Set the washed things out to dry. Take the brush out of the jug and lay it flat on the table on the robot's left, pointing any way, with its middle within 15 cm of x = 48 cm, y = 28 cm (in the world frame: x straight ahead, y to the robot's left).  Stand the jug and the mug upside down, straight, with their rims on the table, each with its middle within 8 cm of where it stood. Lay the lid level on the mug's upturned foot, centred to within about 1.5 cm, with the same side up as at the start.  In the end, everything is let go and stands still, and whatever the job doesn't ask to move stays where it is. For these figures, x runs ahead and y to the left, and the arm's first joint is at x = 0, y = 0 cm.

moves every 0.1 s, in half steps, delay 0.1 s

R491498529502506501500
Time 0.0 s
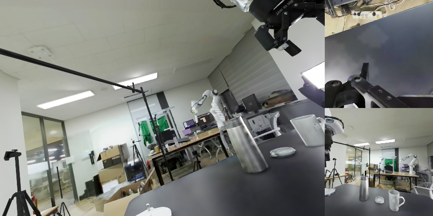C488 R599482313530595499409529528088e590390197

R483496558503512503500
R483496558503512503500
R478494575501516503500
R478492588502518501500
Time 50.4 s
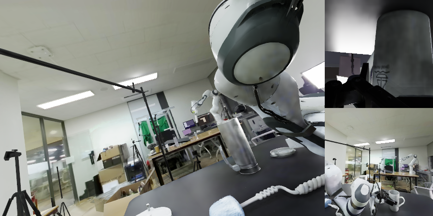C488 R660550400571546553440499580089e550468304

R510510513
R507510509
R503510508
R503510508
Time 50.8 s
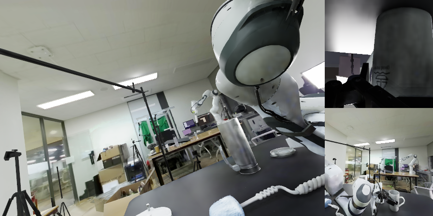C488 R661551401571547553440499580089e552469305

R504506506
R505504504
R504502501
hold
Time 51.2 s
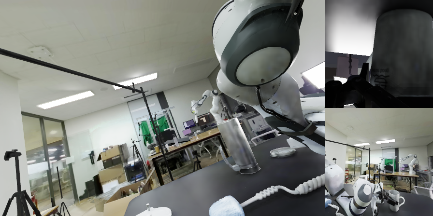C488 R662552402570547553439501579089e553469306

hold
hold
hold
hold
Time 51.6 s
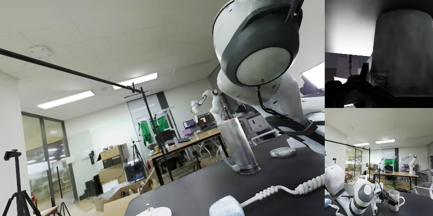C488 R662552402570547554439500579089e553469306

hold
R498500499498500499460
R498500499498500499460
R498500499498500499460
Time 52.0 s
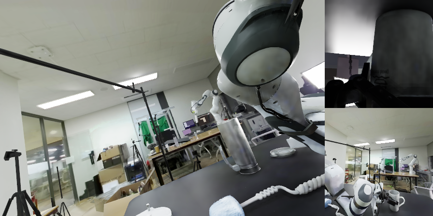C488 R662552402570547554439500579082e553469306

R499500497500500500460
R499500497500500500460
R499500497500500500460
hold
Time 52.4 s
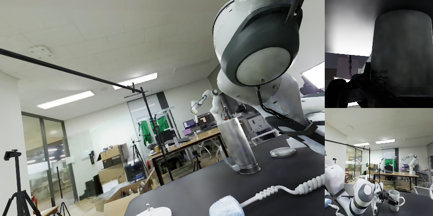C488 R662552402570547554439500579082e553469306

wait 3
R499484497
R499468497
R499456497
R499444497
R499446497
R499452497
R498462495
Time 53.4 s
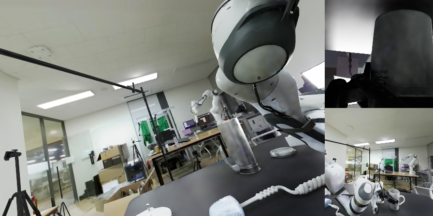C488 R662549402570547554439499579082e553466306

R498468495
R498474495
R499482497
R498490499
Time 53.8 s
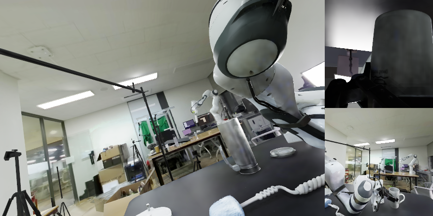C488 R662545402570547554439500580082e552463306

hold
hold
R501504503
R501506503
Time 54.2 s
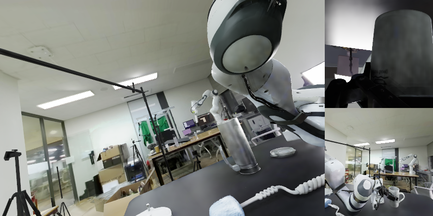C488 R661545401570548553439500579082e552461306

R501506503
R501506503
R501504503
R501504503
R501504503
R501504503
R501502503
R503502503
R500502504
R500500504
R500500504
R500498504
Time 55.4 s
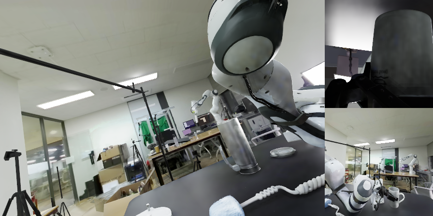C488 R661545401570548553439500579082e552462306

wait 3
R504498500
R504498500
R504498500500504506490
R503496499500508511490
R503496499497516523490
R499496497495522535490
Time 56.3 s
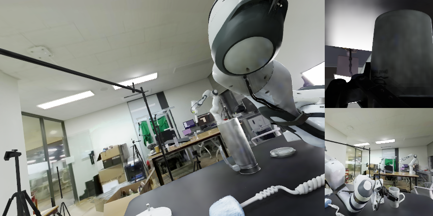C488 R662545402570548553440499580082e553461307

R493500497492528546490
R484504496491530555490
R480504496488530558490
R474504496487528559490
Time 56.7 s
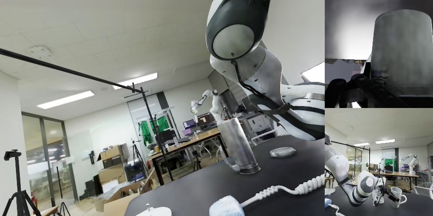C488 R665545401568559544452490587082e560450310

R469504496485524559490
R465506495485522559490
R464506494483522558490
R461506495483520558490
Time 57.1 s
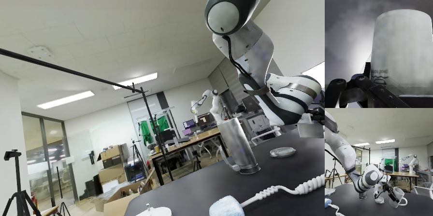C488 R666547400556578530473483595082e575432312

R459506494484520556490
R457506495484518556490
R457506494484518556490
R453508494484520556490
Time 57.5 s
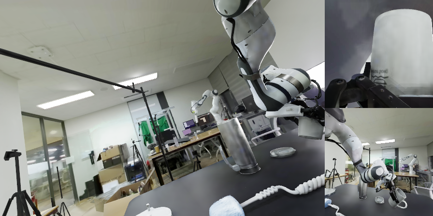C488 R666548399539590519490484598082e589423312

R451508493484520556490
R448508494482520555490
R447510494482520555490
R448508494482520555490e577498496
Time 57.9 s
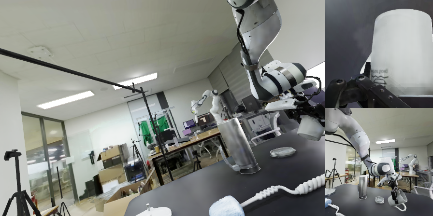C488 R665550398518598509507490599082e601420312

R448508494482520555490e576508498
R448508494481520553490
R448508494479522552490
R448512496477524551490
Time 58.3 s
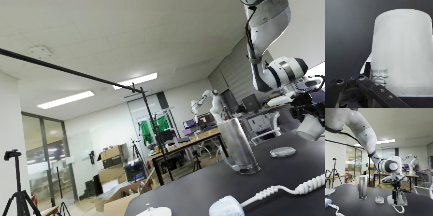C488 R664550396498600502518499598082e610421312

R447518498475526550490
R449522499474526550490
R451522500474528548490
R452522500472528547490
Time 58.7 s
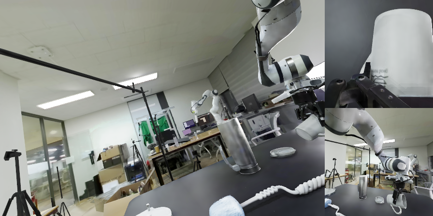C488 R662551394475597495529513595082e619427312

R454520501471528545490
R454516503472526543490
R457520506476520533490
R458522509481516527490
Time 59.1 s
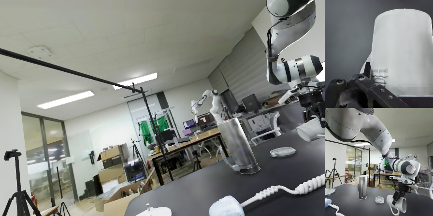C488 R662554392455589490539529587082e629437313

R456516508484510519490
R454514507488504514490
R454510507488502513490
R455510505489500511490
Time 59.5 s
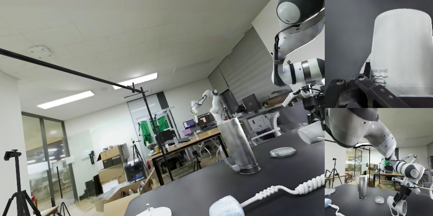C488 R662557393451587490541533585082e632444313

R456512502489502511490
R457512500491502511490
R458508498491502511490
R457502500492502510490
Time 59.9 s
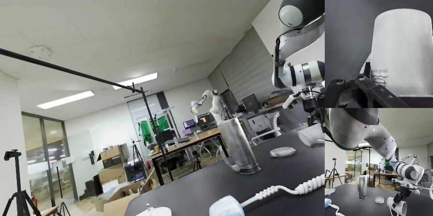C488 R661560394451587489541533585082e633446314

R457500500492500510490
R457500500492500510490
R458500498490500509490
R458500498490500509490
R464498498493500508490
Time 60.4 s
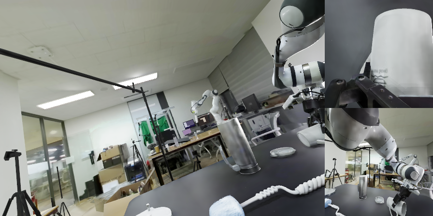C488 R660560394450586489540535585082e633447314

R477498499494500504490
R489500496
R498500495
R501500496
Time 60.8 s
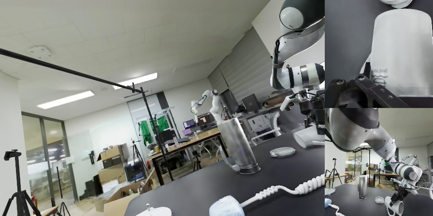C488 R656560394447584487540538583082e633448314

R501500496
R503500497
R503500497
R503500497
R503500497
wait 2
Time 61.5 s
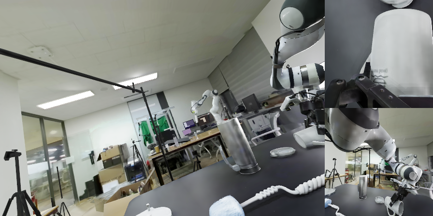C488 R656560394447584486540538583082e633448314

hold
hold
R500498500500500500514
R500498500500500500507
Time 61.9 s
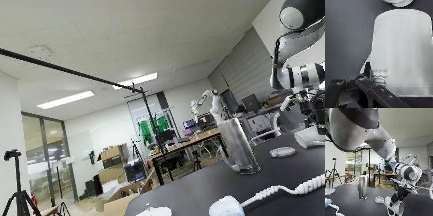C488 R656560394447584486540539583082e633448314

R500498500500500500507
hold
R499504497
R500506496
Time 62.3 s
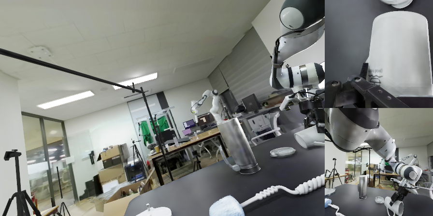C488 R656559394447584486539538584089e633448314

R500506496
R500506496
R500504496
R500504496
R499504497
R499504497
hold
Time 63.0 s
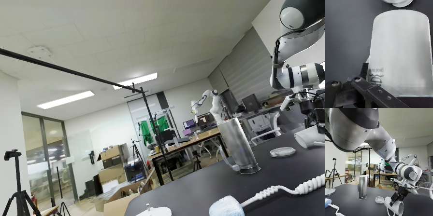C488 R656559393447584486540539583089e633448314

hold
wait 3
R500498504499496493500
R500496504495494485500
R500494504490488470500
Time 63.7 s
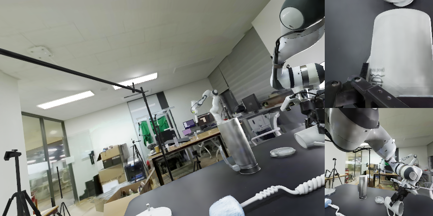C488 R656560393448584485539539583089e632448314

R501492507488486461500
R497490507485482453500
R496488505483482450500
R499490502483482450500
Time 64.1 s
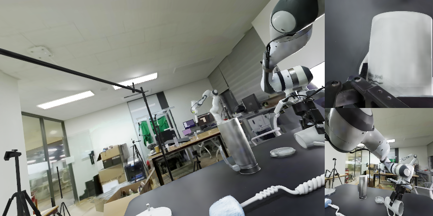C488 R656560394468591475540537584089e624447317

R503492499483482450500
R506494496483482450500
R507496494483482450500
R508500497483482450500
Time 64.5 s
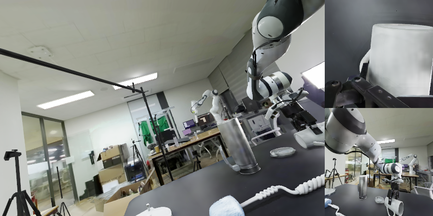C488 R656559394490593465540535585089e614447319

R508504497483482450500
R509510499485482453500
R510514502487484456500
R511514504491486464500
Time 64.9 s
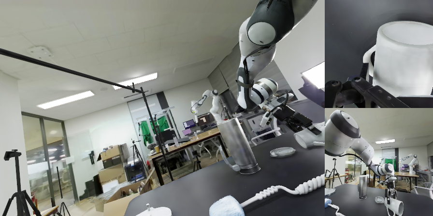C488 R655559393518588457541533585089e604448321

R511514504492488471500
R512510507497492481500
R511506509498494488500
R511504511500496494500
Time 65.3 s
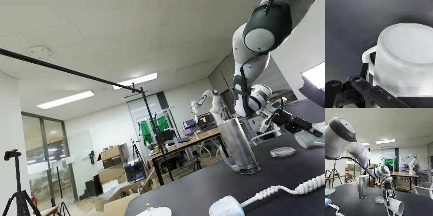C488 R656560392529584454541532585089e599451321

R508502512
R507502514
R506502513
R504504512
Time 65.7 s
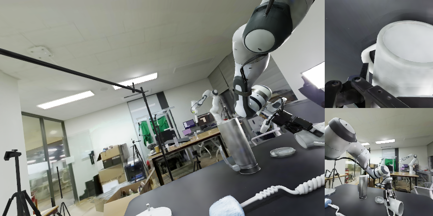C488 R656560392530584455541532586089e599452321

R503504510
R502504505
R501502503
hold
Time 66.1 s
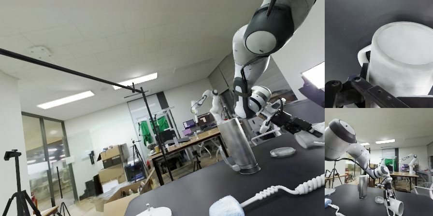C488 R657561393532584455540531586089e599453321

hold
hold
hold
R500500500499502502460
R500500500499502502460
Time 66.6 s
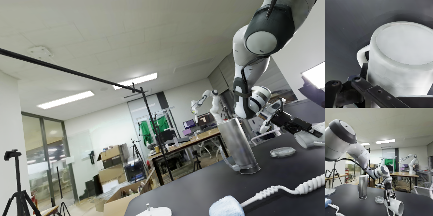C488 R657560394532584455540531586087e599453321

R500500500499502502460
R498500499499500502460
R497500497499500502460
R497500497499500502460
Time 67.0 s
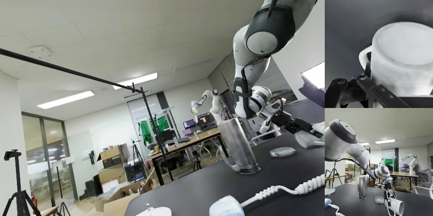C488 R657560394532584455540531586080e599453321

R497500497
R497500497
R497500497
R497500497
R497478497
R497458497
R497442497
R497426497
R498430495
R499442491
